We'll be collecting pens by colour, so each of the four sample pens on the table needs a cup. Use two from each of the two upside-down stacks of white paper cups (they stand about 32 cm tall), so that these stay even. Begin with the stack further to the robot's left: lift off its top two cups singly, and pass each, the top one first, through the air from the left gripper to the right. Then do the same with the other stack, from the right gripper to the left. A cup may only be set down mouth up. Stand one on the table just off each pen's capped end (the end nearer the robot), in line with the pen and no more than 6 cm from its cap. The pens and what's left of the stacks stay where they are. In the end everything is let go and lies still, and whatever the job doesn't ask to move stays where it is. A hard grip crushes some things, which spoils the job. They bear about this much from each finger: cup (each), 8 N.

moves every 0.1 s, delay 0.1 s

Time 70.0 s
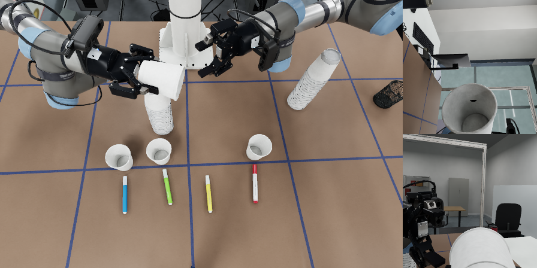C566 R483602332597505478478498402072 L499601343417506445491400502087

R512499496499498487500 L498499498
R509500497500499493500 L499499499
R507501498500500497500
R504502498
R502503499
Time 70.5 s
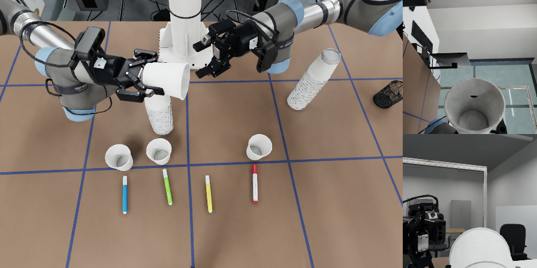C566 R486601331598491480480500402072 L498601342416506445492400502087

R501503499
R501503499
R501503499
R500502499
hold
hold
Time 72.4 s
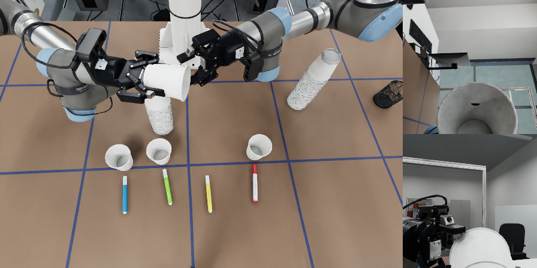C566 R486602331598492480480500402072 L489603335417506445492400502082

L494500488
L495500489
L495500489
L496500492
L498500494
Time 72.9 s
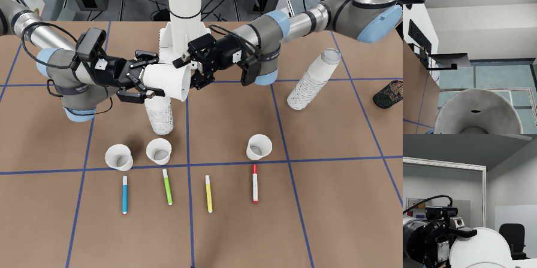C566 R486602331598491480480500402072 L487603332417506445492400502080

L499500496
L499500498
hold
hold
hold
R501501500500500500516
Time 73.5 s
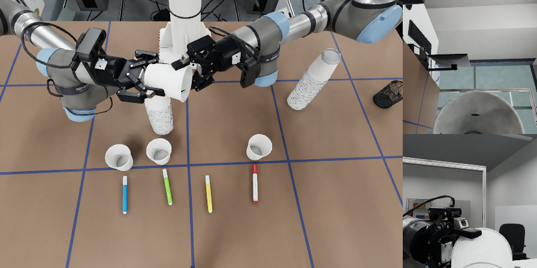C566 R486602331598491480480500402072 L487603331417506445492400502080

R501501500500500500516
R501501500500500500516
R501501500500500500516
R500500500500500500505
hold
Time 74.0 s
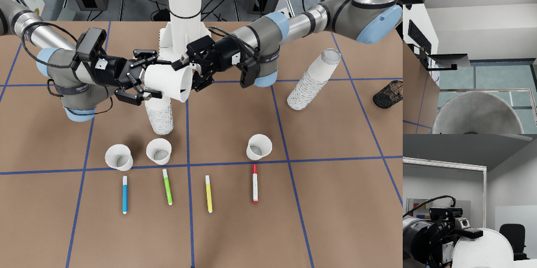C566 R487602331598491480480500402088 L486603331417506445492400502080

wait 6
R495501501 L508499498
R490502502 L515499497
R477503505 L529506492498500495500
R465502508 L541514488495500490500
R458501510 L540534484489500479500
R453502511 L536552481484501470500
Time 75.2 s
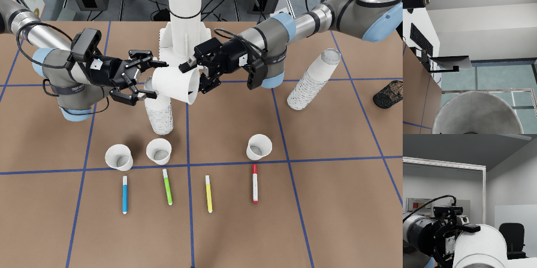C566 R482603332598492479479500402088 L492604329417508445488401503080

R457502511 L529566480480502462500
R461501510 L524575479477503457500
R470500508 L522582478476504455500
R478499506 L521584477476506453500
R486499505 L521586476477507453500
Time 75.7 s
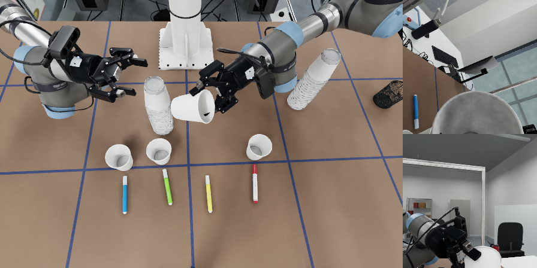C566 R470604334598492479479500402088 L501622324423528443453415523080

R492498503 L520587477478509452500
R496498503 L520588477479511452500
R498498502 L519587476480512452500
R499498502 L519585475481513453500
R500498501 L520583475482514454500
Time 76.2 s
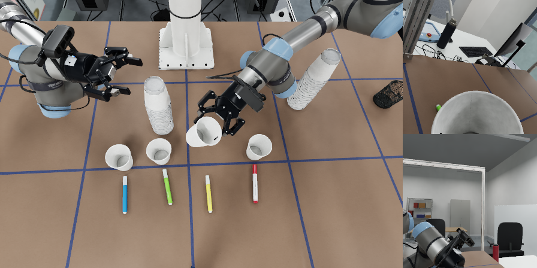C566 R467604335598492479479500402088 L507648316437550440422455544080

R500498501 L518580478485513460500
L516576481487511466500
L511568487491508476500
L507560492495505485500
L503546496497503491500
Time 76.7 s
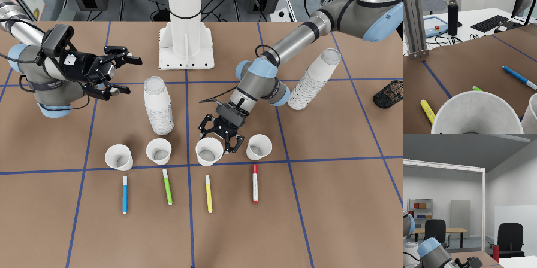C566 R467604335598491480480500402088 L513671310452563439419495558080

L501534499499501496500
L500522500
L499513501
L499507501
L499504501
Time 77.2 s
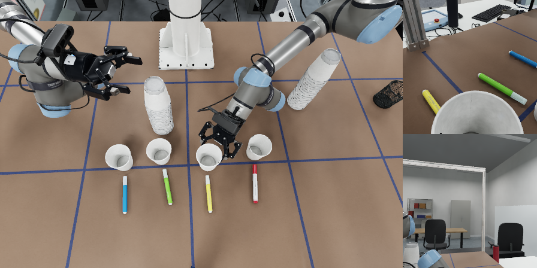C566 R467604335598491480480500402088 L513681309455564438419500559080

L499502501
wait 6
L499505502
L498510504
L498515505500500499500
L498519505
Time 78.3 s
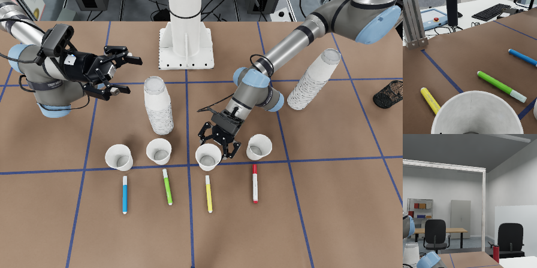C566 R467603335598491480480500402088 L513683310455565438419500559080

L499519504
L499518503
L500515502
L500513501
L500509500500501499508
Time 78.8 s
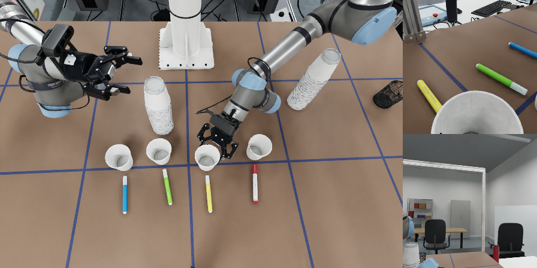C566 R467604335598491480480500402088 L512688311455565438419500559080

L500506500500501499508
L500503500500500499508
L500502500500500499508
L500501500500500500505
hold
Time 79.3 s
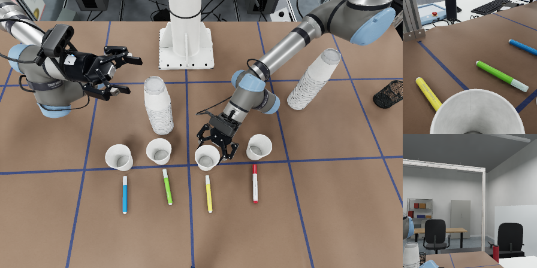C566 R467604335598491480480500402088 L512690311456565439419501559088

hold
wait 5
L504497505
L507495509
L513481517
L518468524
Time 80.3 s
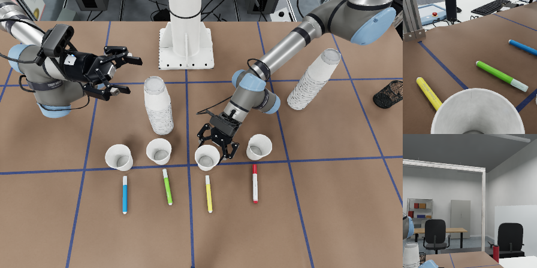C566 R467604335598491480480500402088 L513689312455565438420501559087

L518449525
L517434523
L513430517
L510429511
L507443507
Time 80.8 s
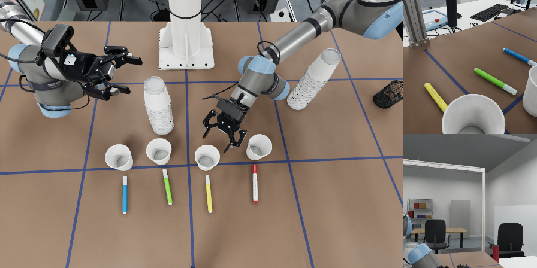C566 R467604335598491480480500402088 L517674318455565438420501559087

L504455504
L503471502
L502483501
L502491500
L501496500
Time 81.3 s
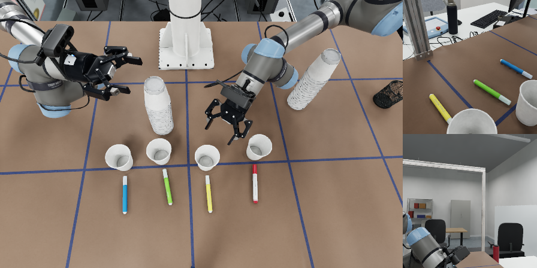C566 R467604335598491480480500402088 L518662319455565438420501559087

L501498500
hold
hold
hold
hold
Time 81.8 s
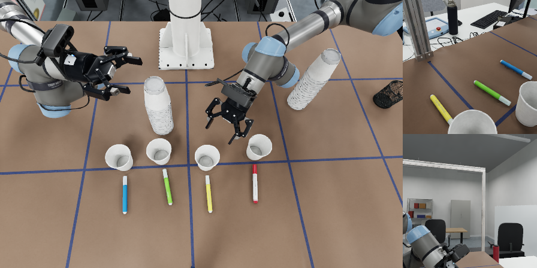C566 R467604335598491480480500402088 L519661319455565439419501559087

hold
hold
hold
hold
hold
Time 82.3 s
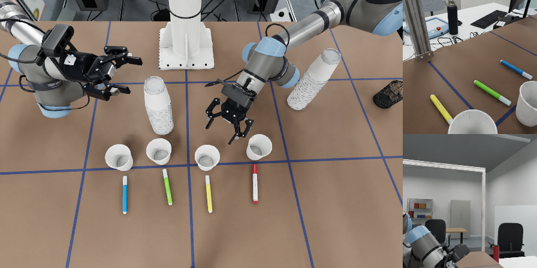C566 R467604335598491480480500402088 L519661319455565439419501559087

hold
hold
hold
hold
hold
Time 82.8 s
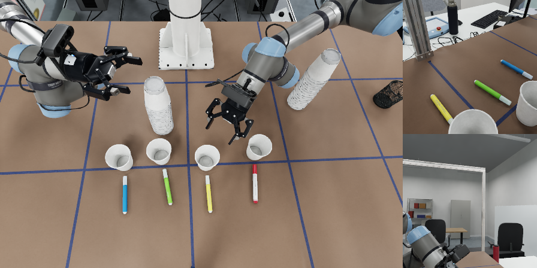C566 R467604335598491480480500402088 L519661319456565438419501559087

done
